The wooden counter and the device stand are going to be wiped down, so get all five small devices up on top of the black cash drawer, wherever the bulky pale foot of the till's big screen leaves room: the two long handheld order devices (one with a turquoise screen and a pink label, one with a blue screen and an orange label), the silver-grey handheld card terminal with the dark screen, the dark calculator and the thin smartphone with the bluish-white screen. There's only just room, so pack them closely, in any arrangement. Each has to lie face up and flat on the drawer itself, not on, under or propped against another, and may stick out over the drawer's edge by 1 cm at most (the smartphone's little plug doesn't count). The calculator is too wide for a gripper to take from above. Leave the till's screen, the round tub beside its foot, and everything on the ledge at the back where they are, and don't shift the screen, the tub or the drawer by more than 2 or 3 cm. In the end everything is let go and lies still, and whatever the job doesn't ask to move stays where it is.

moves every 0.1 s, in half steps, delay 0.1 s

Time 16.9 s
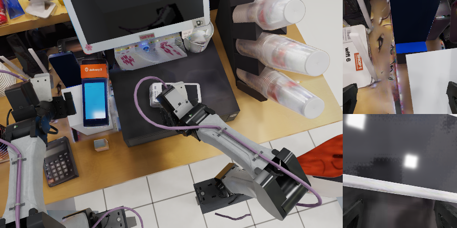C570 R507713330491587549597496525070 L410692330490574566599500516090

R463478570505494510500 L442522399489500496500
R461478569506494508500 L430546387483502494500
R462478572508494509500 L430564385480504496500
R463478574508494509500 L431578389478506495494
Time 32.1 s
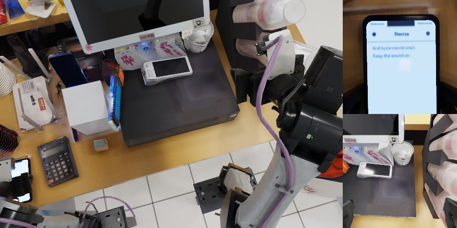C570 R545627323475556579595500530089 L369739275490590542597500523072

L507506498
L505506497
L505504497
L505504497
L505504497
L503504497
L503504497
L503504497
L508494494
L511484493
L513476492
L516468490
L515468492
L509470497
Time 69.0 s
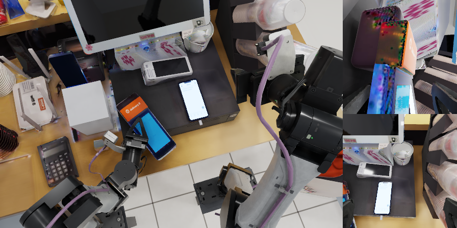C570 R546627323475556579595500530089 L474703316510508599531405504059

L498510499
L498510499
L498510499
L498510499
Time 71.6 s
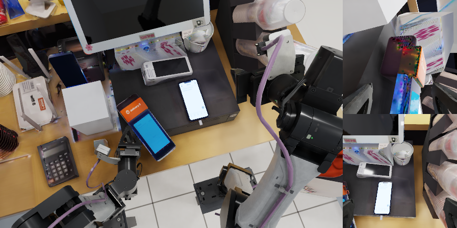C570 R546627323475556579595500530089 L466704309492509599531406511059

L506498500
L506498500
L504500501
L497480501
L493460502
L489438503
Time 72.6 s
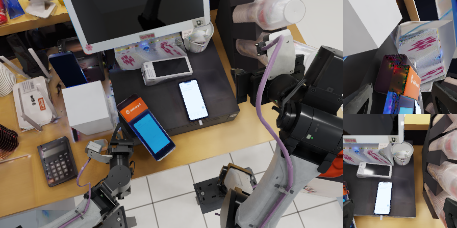C570 R546627323475556579595500530089 L459697310486515598536409519059

L467428576465524537500
R487514502498496499500 L460424577458530539511
R473526506494492498500 L461424576455536540511
R446550510490486499500 L454428576451542541514
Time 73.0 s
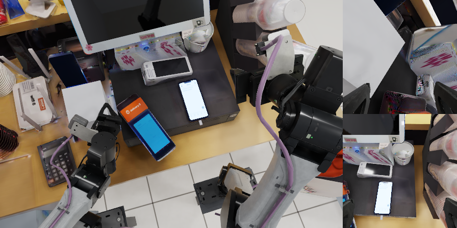C570 R544628323474557578595500532089 L447689322481535592552425540067

R432562514488484498500 L447430573449546540509
R419578518488484498500 L441426571452550537512
R414584527489488496500 L440422569457552534508
R406588530493492496500 L449428561467552531508
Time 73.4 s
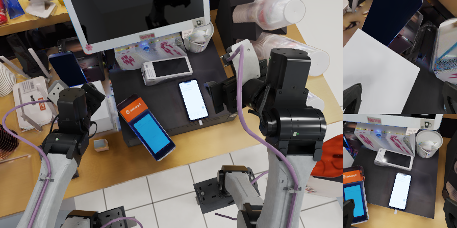C570 R529641322460564566587503549089 L433684333482562576570454555083

R403584532497498495500 L456432557474550527505
R401584533501502496500 L462436557482546524500
R399578532503506499500 L463432564487542521500
R396578529504508499500 L463432574491540520500
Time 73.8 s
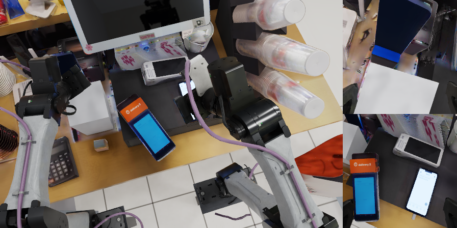C570 R511659321455572554579504561089 L423681340485579560584478549089

R391578526506508500500 L463434581495540522500
R389584519508508501500 L467442582498538520500
R389584512511508504500 L470450581500536519500
R400580510513510506500 L477462585505532518500
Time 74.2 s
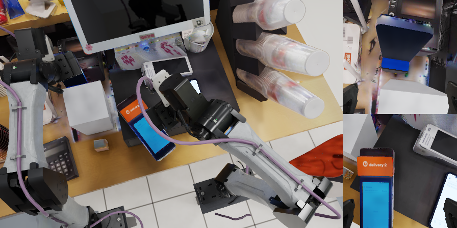C570 R492676320456575549576502565089 L416679350487586549593493537089

R409576508513510506500 L480470588509528518500
R432562509512510508500 L484478583515522513500
R451552509511510510500 L485480577518516508500
R474540510511510510500 L486476569523510506500
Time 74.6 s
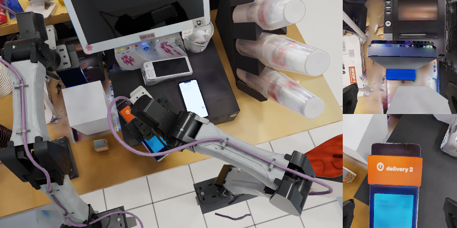C570 R479691318457576549575499566089 L414684359488590542597501526089

R486534510510510508500 L486470569528506503500
R493530508508508507500 L488458561530504504500
R496530507507508504500 L487446559535502503500
R498520508505506504500 L488436557537502504500
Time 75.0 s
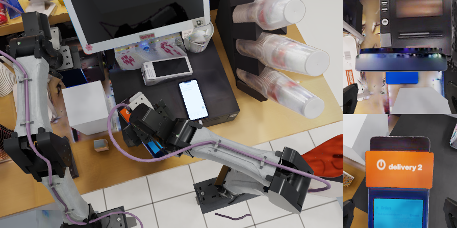C570 R478698318456573552576500565089 L413689361488592539597503523089

R496508507505506504500 L488434555537502504500
R495500509505504504500 L488434555537502504500
R498502508504504501500 L488434555537502504500
R501504504 L490438551535502503500
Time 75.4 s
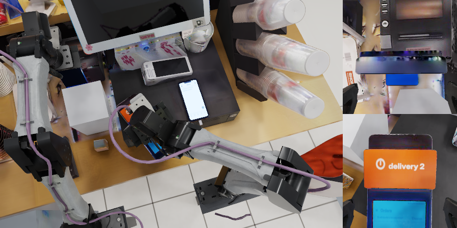C570 R477699318455572553576500564089 L413689362488591540597503523089

R503504505 L492446544528502503500
R503506503 L497458535523502501500
R501504503 L500466525518502502500
L501480515513500500500
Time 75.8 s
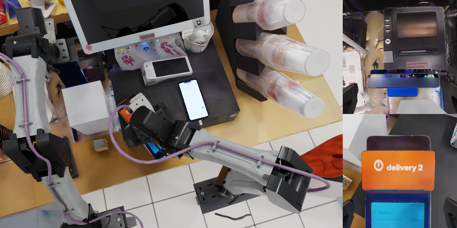C570 R477700318456572554577500564089 L412683367487586549597501523089

L500488506506500500500
L503494499
L502498494
L502500494
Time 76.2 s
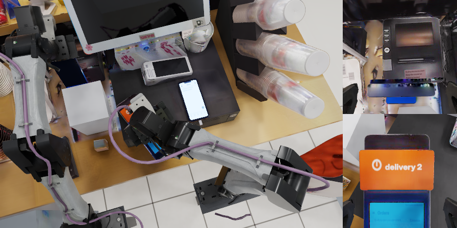C570 R477700319457572555578499563089 L411682369487584553597501522089

L502500494
L501502496
L501504498
L501506498
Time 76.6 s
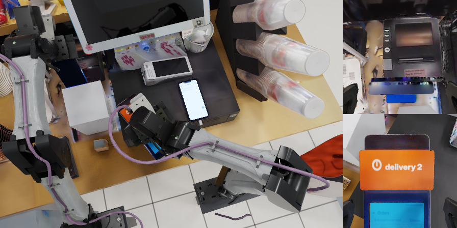C570 R477700319456572554578499563089 L412681368487584553597501522089

L501506498
L501506498
L501504498
L501504498
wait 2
R497504497501502503500 L499510497496500499500
R494510494503502505500 L497518497492500498500
R495510496 L497526497490500497500
R500510500 L496534499488500498500
R503504503 L495538503489500496500
R503502503 L494546506489500496500
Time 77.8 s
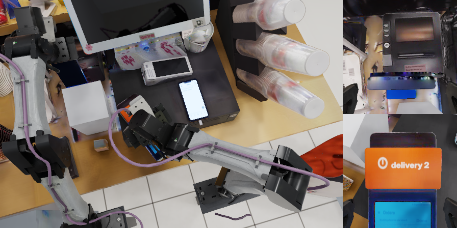C570 R476701317455571555577500563089 L412682367488586550597501522089

R504504501 L495552509489500496500
R504504501 L496554507488500498500
L496556507486500498500
L496562505486500498500
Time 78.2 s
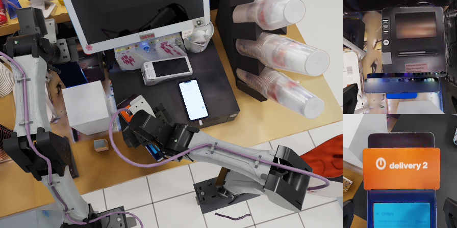C570 R476701318455570556578500562089 L412685367488587548597501523089

L496568505484500497500
L497568503486500498500
L497570503487500496500
L497572503487500496500
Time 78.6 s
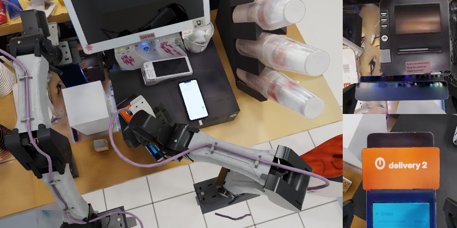C570 R477701318456570556578500562089 L412691366489589544597501522089

L495566509489500496500
L494562511490500497500
L494554511492500498500
L495544509492500498500
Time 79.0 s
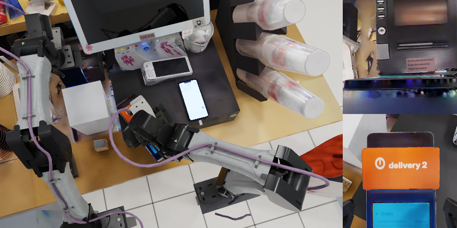C570 R477701318456570556578500562089 L412696366490591540597501522089

L495536509
L495534509
L495530509
L495528509
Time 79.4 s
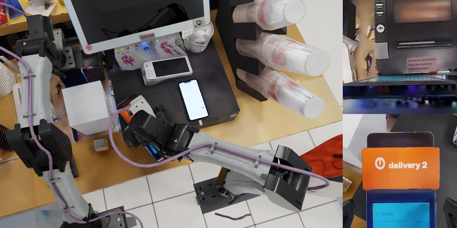C570 R477701318456570556578500562089 L412698366490592539597501522089

L496524507
L496510507
L498496506
L500490506
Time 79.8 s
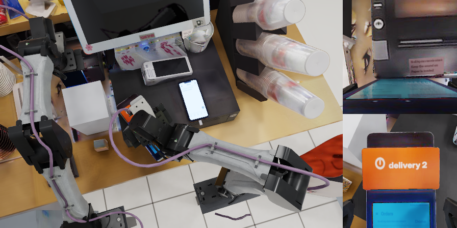C570 R477701318456570556578500562089 L411702366491593536597500523089

L501494504
L500496500
hold
hold
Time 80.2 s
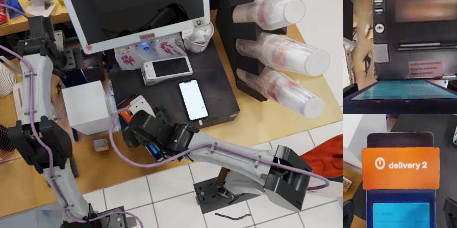C570 R477701318456570556578500562089 L411701367491592537597500523089

hold
R498506499
R497512501
R496518501
R493520502
R492522504
R492524506
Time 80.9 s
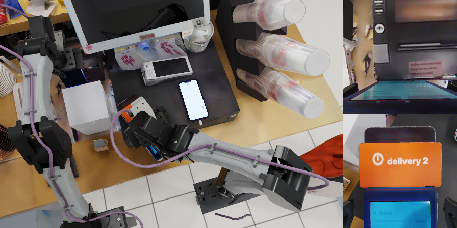C570 R477703318456570556578500562089 L411701367491592537597500523089

R492526506
R494526506
R494524506
R496524507
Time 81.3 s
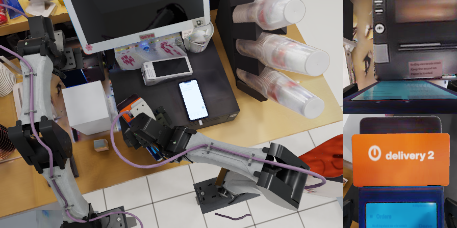C570 R477707318456570556578500562089 L411701367491592537597500523089

R494516506
R494510504
R494506504
R496506505
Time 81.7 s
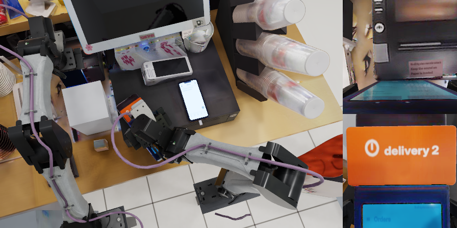C570 R476709318455570556578500562089 L411701367491592537597500523089

R499506504
R497508503
R497506501
R497504501
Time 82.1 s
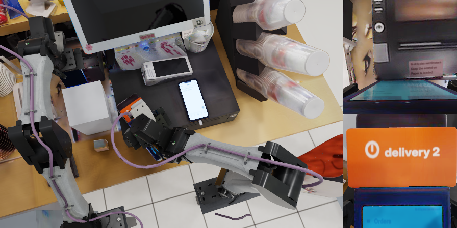C570 R476709318455570556578500562089 L411702367491593537597500523089

hold
hold
hold
hold
hold
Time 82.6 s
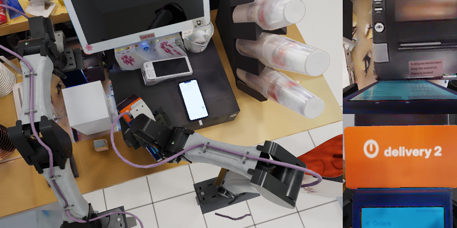C570 R476710318455570556578500562089 L411702367491593537597500523089

R500500500
R501500503
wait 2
R502500501500500500460
R502500501500500500460
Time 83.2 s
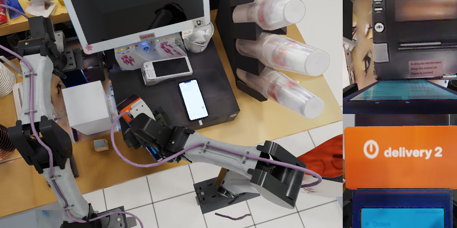C570 R476710319455570555578500563085 L411702367491593537597500523089

R501500498500500500460
R501500498500500500460
R501500498500500500460
hold
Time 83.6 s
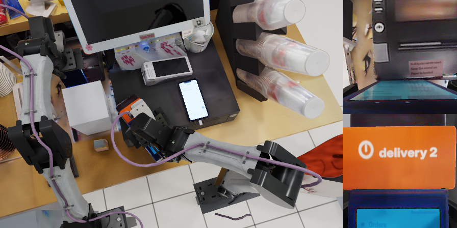C570 R476710319455570555578500563082 L411701367491592537597500523089

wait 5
R501488503
R501476504
R502456507497500497490
R502438507496500494490
R503416511494500494490
R498398514494500498490
R508394528496504501490
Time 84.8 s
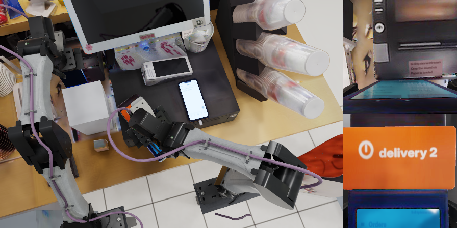C570 R478706318460577551578499563082 L411701367491592537597500523089

R524406535496506501490
R555426550496510499490
R576440558496512499490
R587440562499514502490
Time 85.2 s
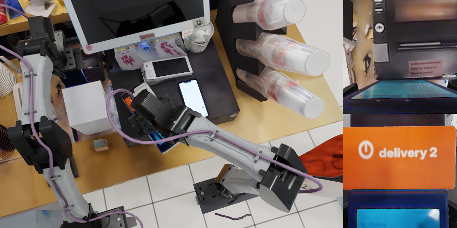C570 R484698324466581548581500558082 L411701367491592537597500523089

R587434564504512506490
R583432563508510507490
R580432564510510508490
R583438563512510508490
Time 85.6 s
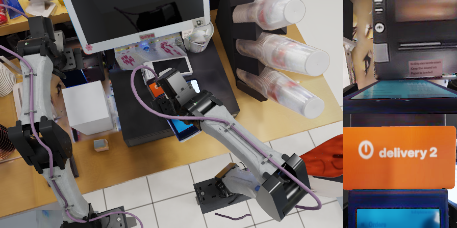C570 R502697334475585547588500547082 L411701367491592537597500523089

R583442561514508509490
R586446559517508507490
R586450559517508506490
R585454561519506506490
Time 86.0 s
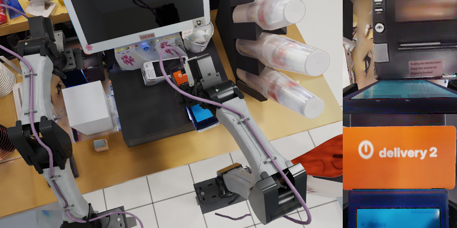C570 R520696342482586548593500536082 L411701367491592537597500523089

R587460564519506506490
R575470573521504507490
R563480586523502506490
R537480586523498506490
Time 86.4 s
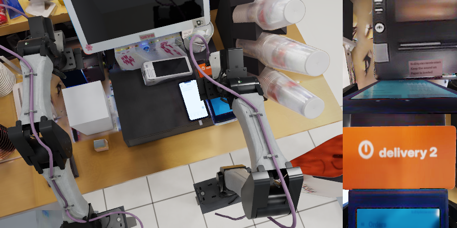C570 R537698348486586549597500526082 L411701367491592537597500523089

R518478580525496506490
R503466562526494504490
R494456551526492504490
R491454539524492504490
